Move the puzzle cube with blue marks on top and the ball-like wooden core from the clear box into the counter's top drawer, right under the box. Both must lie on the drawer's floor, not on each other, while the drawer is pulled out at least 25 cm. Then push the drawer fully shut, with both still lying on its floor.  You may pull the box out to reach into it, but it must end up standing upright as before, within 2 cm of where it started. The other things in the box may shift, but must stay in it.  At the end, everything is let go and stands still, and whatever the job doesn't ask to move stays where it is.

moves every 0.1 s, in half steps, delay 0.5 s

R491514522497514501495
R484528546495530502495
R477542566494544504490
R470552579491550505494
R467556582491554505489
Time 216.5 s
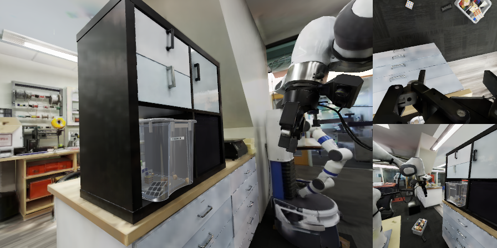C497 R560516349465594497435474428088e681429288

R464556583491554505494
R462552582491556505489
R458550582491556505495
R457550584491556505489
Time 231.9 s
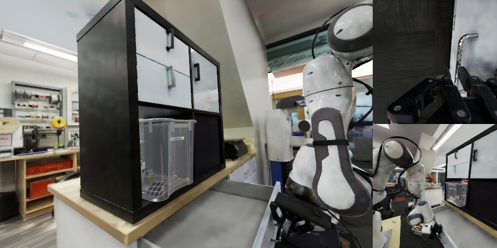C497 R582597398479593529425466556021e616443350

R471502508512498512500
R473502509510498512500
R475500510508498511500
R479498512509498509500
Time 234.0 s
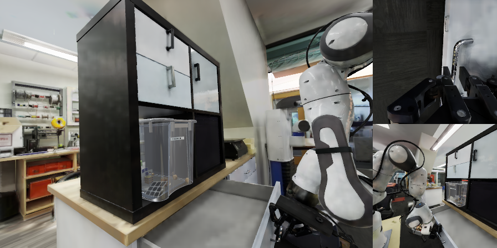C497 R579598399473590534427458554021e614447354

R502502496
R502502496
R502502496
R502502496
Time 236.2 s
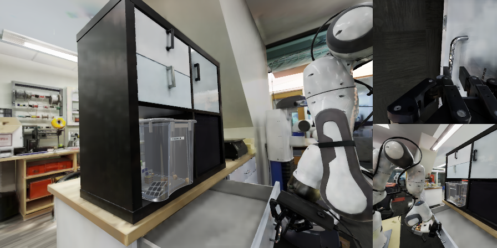C497 R580594398473590535427458553021e616443351

hold
hold
R492454494496500498500
R484408488493500496500
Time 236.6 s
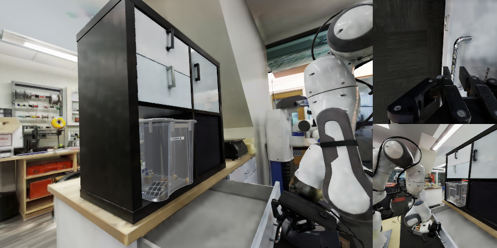C497 R580594397474590534427458553021e617442350

R477364480491498496500
R473332473490498497500
R475320465490498497500
R479320461492500498500
R477326464492500498500
R471332468494500499500
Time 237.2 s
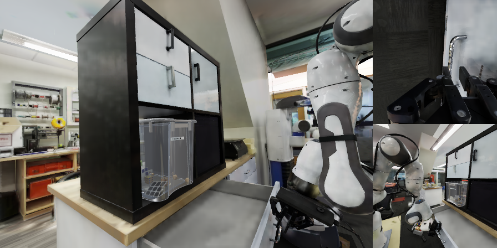C497 R579590397475591532426461554021e620438345

R457338475
R443342484496500503500
R427350495
R414356503497502505500
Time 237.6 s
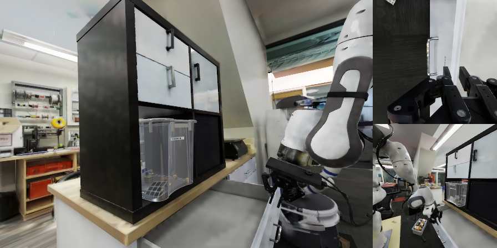C497 R574566395477593527424465555021e636424323

R400366514499502506507
R390374520500502509507
R380384526500500509510
R375392533502500510500
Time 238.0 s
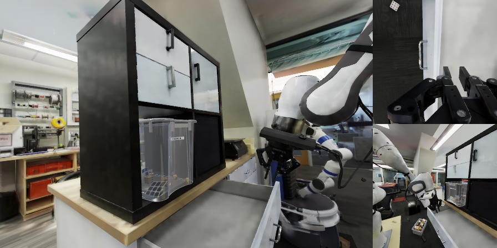C497 R569542390477594524423467554021e650421303

R369398536502502510508
R362404542502502510500
R358408544500502509507
R357410548500500509500
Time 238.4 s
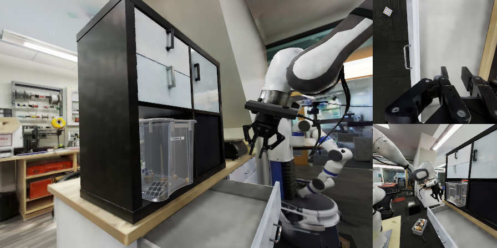C497 R557521390473593525423464553028e654421297

R357410551500500509507
R357410553502502510500
R357408555503502508507
R357410557503502508500
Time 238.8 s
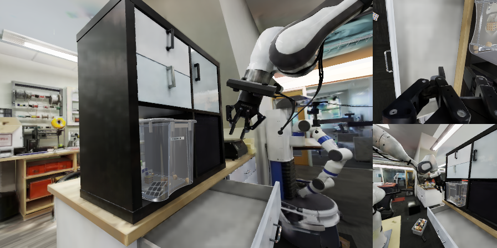C497 R539501392467590527425457551037e651421300

R356410559503502508507
R355410561505502509500
R389444555503504504500
R425476550
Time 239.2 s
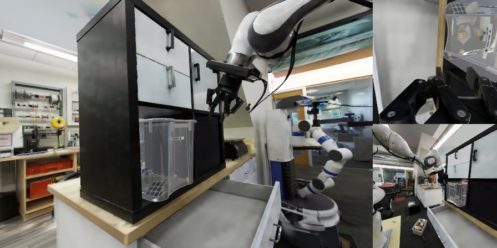C497 R524487394461588527427453549044e645421306

R453504546
R470514543501506498500
R477516538501506498500
R482514533503506499500
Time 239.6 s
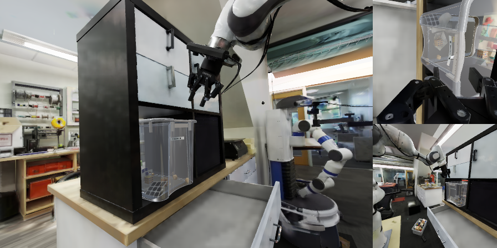C497 R507471396456585528429448547051e637422313

R483514530
R488512521
R491506514
R495500506
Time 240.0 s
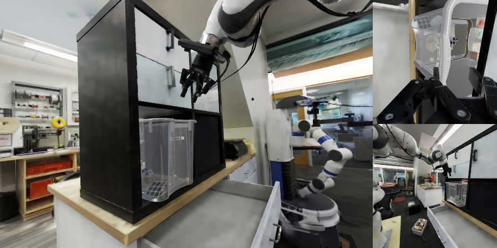C497 R501468398455585528429447547051e632424317

R499496502
R503496499
R504498497
R504500497
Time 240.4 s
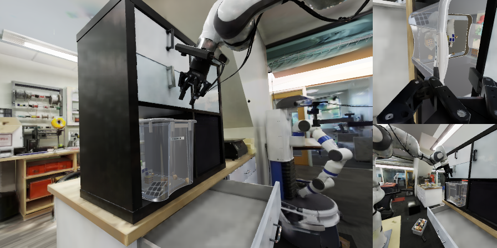C497 R499470402457585529430448548051e629425320

R504500497
R504500497
R504500497
R505500498
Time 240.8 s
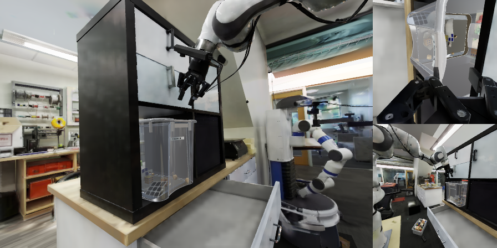C497 R498470403457585530430447548051e629425321

R505500498
R506502496
R506502496
R504502495
R504502497
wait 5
R496528509
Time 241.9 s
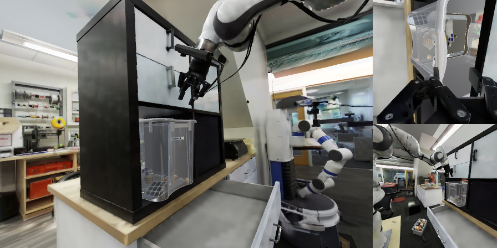C497 R499470402457585530430447548051e629425320

R492558516500498500500
R492564516
R483576521
R474580525500496500500
R466576528
R463572531
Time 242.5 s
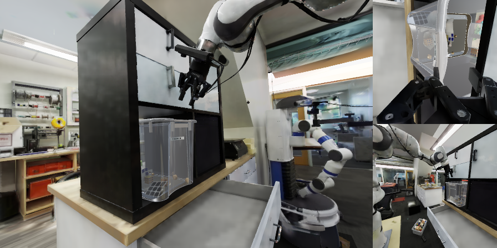C497 R499472403456585530430447548051e629425320

R465556527
R468544524
R476524517
R480510513
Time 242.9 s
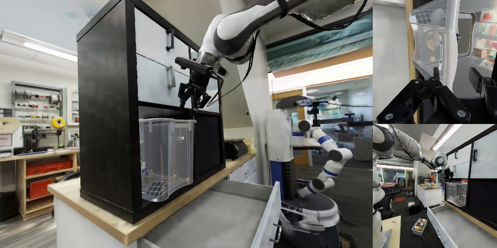C497 R498482404456585530430447548051e628425322

R483502512500498500460
R484500510500498500460
R484500510500498500460
R484500510500498500462
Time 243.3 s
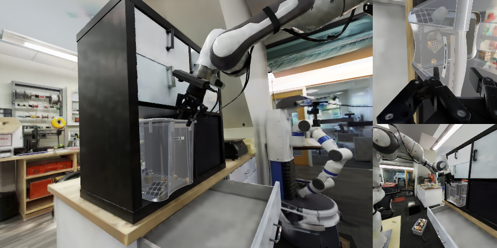C497 R495491407456585529430447548051e625427325

R488502507501498498472
R491502505501498498482
R495502502501498498484
R497502501499498497484
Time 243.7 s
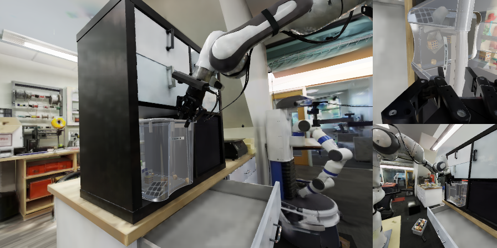C497 R495491408456585529430447548028e624428326

R499502497499498497484
hold
R502502496
R502502496
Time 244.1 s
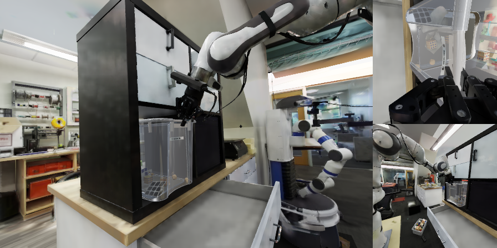C497 R493491409455584529430447547016e623428327

R502502496
R518502486
R532502476
R559502457
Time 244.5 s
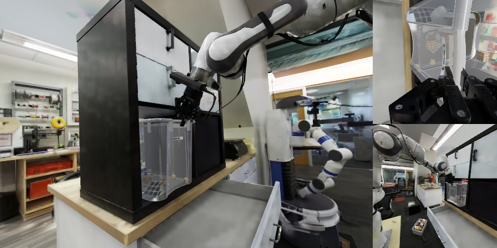C497 R493491409456585529429447547016e622429327

R583502440499500497490
R585502439
R598502432496502498490
R606502429
R594500439
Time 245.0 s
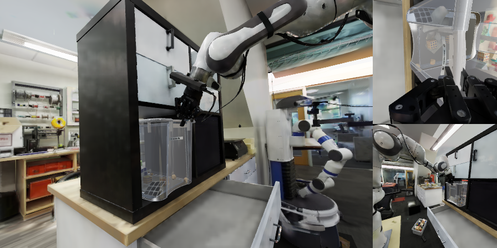C497 R493491409456585529429447546016e623428326

R602500436
R606500434497504501490
R594500444
R598504441
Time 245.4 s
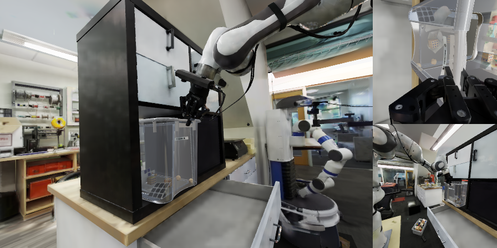C497 R499491403458586529427449546017e628425322

R601508438
R604514437
R606522434501502507490
R600534437502502510490
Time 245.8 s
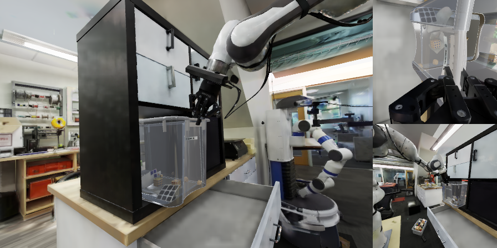C497 R509491396459587528427450547017e635423314

R595544442505502512490
R589552445505504512490
R583556449505504512490
R569548458505504509490
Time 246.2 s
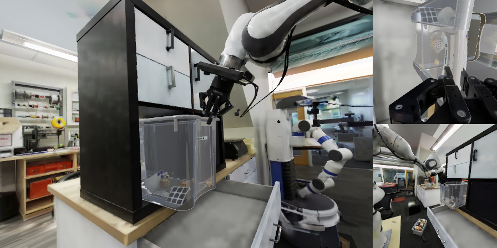C497 R519492389459587527427451547016e644421306

R564548464503502508490
R560548469501502507490
R556546472501502507490
R550542475
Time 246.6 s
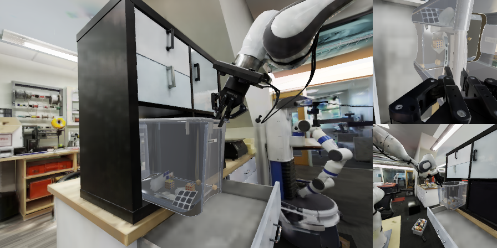C497 R527496383454584530430445545016e652421299

R547540476
R544538477499504502490
R544538479500504504490
R544538479
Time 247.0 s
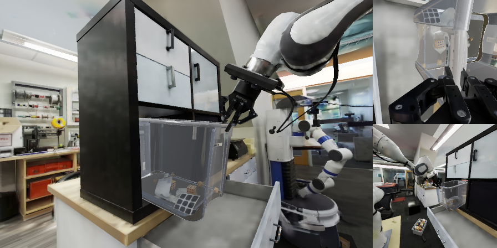C497 R531499380451581532432441543017e656422295

R544540477
R544538479
R540534482
R537528484
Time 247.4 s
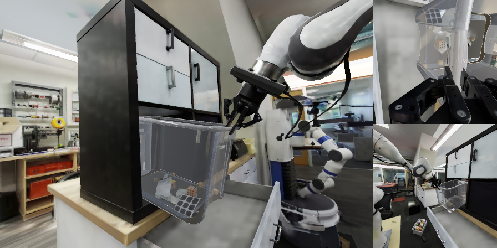C497 R533501379450580533432440543017e658422294

R533524487
R532524489
R529522490
R526520493
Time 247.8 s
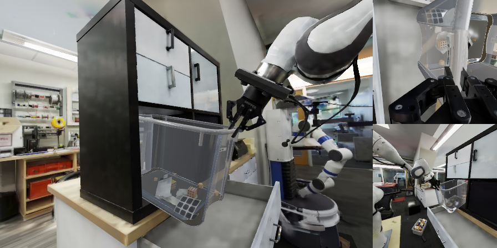C497 R534503378449579534433439542017e659422293

R519518494
R512514497
R505510498
R502508501
